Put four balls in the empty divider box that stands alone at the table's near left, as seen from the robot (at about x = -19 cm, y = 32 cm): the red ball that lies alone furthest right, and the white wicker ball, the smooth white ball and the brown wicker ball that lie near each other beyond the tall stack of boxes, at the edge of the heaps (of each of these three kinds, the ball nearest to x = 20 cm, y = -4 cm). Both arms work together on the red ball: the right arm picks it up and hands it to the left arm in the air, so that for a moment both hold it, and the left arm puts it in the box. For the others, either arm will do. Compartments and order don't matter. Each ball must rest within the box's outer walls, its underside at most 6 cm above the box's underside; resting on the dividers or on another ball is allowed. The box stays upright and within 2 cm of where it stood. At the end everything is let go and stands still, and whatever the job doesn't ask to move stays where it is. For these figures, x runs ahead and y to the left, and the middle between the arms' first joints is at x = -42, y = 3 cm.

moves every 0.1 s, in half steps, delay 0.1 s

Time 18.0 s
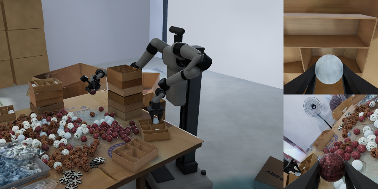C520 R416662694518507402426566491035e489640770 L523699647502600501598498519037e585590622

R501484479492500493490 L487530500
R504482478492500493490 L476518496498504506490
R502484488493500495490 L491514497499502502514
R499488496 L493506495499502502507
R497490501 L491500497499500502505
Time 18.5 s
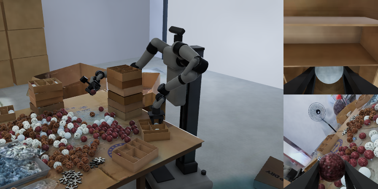C520 R417661690518502402429569488035e488639768 L524706648503600501598497518042e580595621

R499490502 L491498495
R499490502 L491500495
R497490501498500499504 L494500498
R499494502500500500490 L495500496
R500494500500500500493
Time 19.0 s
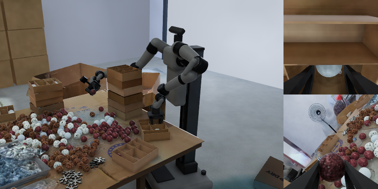C520 R417660690518501402429569488035e488639768 L523706647502600501598497518045e580595621

R500496500500500500493
R500500500500500500493
hold
L500470500
L500438500
L491416501509504505500
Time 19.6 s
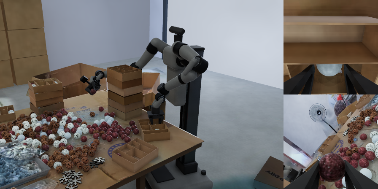C520 R417660689518500402429569487035e488639768 L523703647502600501598498518045e581593621

L484414498516508508500
L455418496525512513518
L426418499534514519518
L407428498536516519512
L404436501536516517500
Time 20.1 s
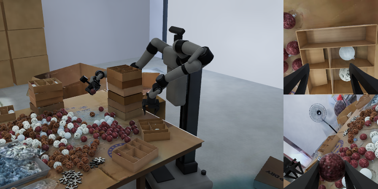C520 R417660689518500402429569487035e488639768 L511683648492597523599506509061e586583623

L393444512536518519500
L387448525537518522500
L388462532535516521500
L387466536532516522500
L384468543532516524500
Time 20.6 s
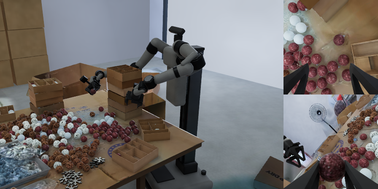C520 R417660689518500402429569487035e488639768 L482669650478583551597525500062e574591620

L382470549532514524500
L384476556529512525500
L384478562526512529500
L385480571523510530500
L388482574521508531500
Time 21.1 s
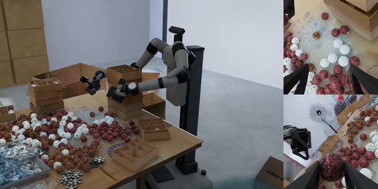C520 R417660689518500402429569487035e488639768 L451661660466562571588548500062e554610622

L399484578517508530500
L409484575516506527500
L427484565513504524500
L443486556510502519500
L461490543505502515500
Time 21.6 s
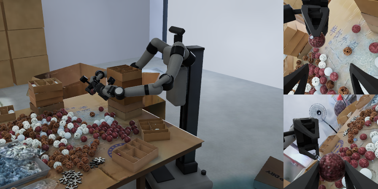C520 R417660689518500402429569487035e488639768 L427657676456542579573568505062e535625635

L469492533504500512500
L484494520504500508500
L495498509
hold
hold
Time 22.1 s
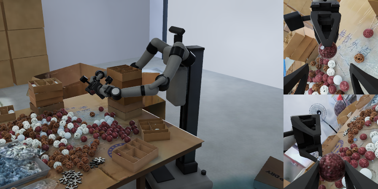C520 R417660690518500402429569487035e488639768 L423656680453538580570571507062e531627639

hold
hold
L487508523
L473516545
L470516559
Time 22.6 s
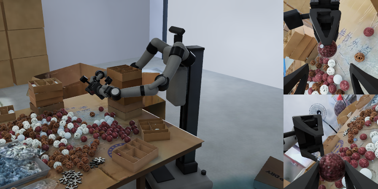C520 R417660690518500402429569487035e488639768 L421658682453539580570571506062e530628641

L472510554
L477510534
L482510525
L491504514500500500465
L496498505500502500465
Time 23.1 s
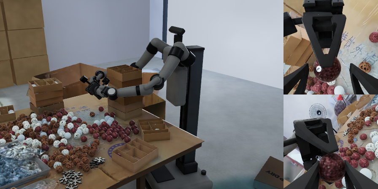C520 R417660690518500402429569487035e488639768 L416661692454538580570571506056e524629648

L499498497500500500478
L501502498498500499492
L501502498498500499492
L500498500500500500492
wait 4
R500500500500500500514
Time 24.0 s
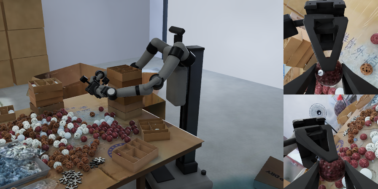C520 R417660689518501402429569487035e488639768 L415660693454537580569572507036e523629649

R500500500500500500513
R500500500500500500509
hold
hold
hold
R496500516500500500516 L513492477
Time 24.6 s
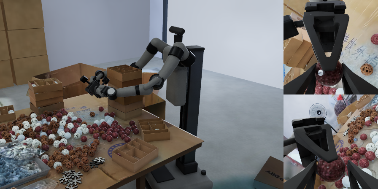C520 R417660689518500402429569487047e488639768 L415660693454537580569572506036e524629648

R494500528500500500516 L525482456
R493500538502500501510 L542478426503486486490
R493502536 L553482413504476472490
R494502528504498506500 L569486408506470466490
R496504524509498512500 L576492402504464465490
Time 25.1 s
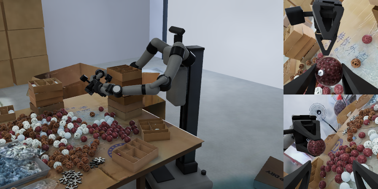C520 R415660696518502402428569488063e488638771 L426655679450540577578560519036e538624634

R496510522514496516500 L588500411502464465490
R496514524515496518500 L588502415502464467490e603438444
R496522522518494519500 L589508418502464467490e599436457
R496528524520496522500e496480524 L593516425503462467490
R496530522522496523500 L597528427502460467490
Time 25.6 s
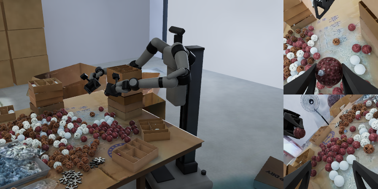C520 R414663702520518404418558494063e488636775 L448655661442553562582534547036e562608620

R491532524522498523500 L599530432500462466490
R492542523523498525500 L594528434499462468490
R494544517521500525500 L592526435498460470490
R495550513521500525500 L591530442496460469490
R497562514523500523500 L593534444496460469490
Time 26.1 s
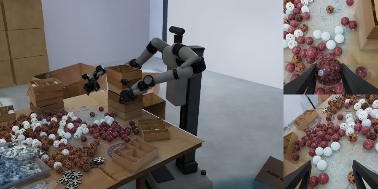C520 R411670706515535408409541501063e488634779 L470663648442568545570512571036e578593619

R498564510522502521500 L587536449496460469490
R497560508522502523500 L586540450496460469490
R500560506520502522500 L582544455498460471490
R501560503518502519500 L579548458498460471490
R502554501515502516500 L572554465496458469490
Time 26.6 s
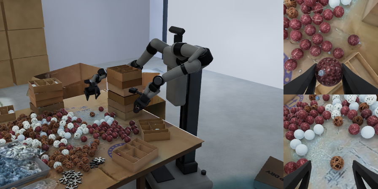C520 R409683708504553415403521509063e491637781 L492674636451584524542498591036e586584622

R502546501514502516500 L566560471498458470490
R503538499512500515500 L551566478500462470490
R503536499510500512500 L541572481502464471490
R503532499509500510500 L519568494503474480490
R503528497507500509500 L508564501502484488490
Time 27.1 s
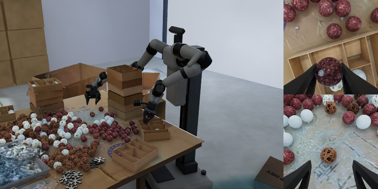C520 R408692709495562422401508513063e492640781 L506688629468594509507493599036e584588621

R504522495506500506500 L503556503500494494490
R505522498506500506500 L503550503
R505516498 L499540502
R508510496 L498532499
R506506496 L496516499500500500514
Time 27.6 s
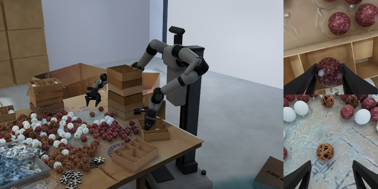C520 R408696709491565424401503514063e493641781 L507700629472596508502492600036e581596619

R505506498 L496508499499500502508
R505508498 L497502497499500502505
R505508498 L497502497
R503506499
R502504501 L497502497
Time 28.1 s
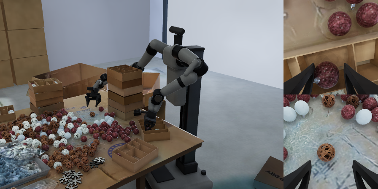C520 R408696708491565424401503514063e493641781 L507701629472596509502492600044e580598619

hold
hold
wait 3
R507516488498494499500 L500472500
R513532475498490499500 L500444500499502502500
R517540466499490497500 L491424507500514513500
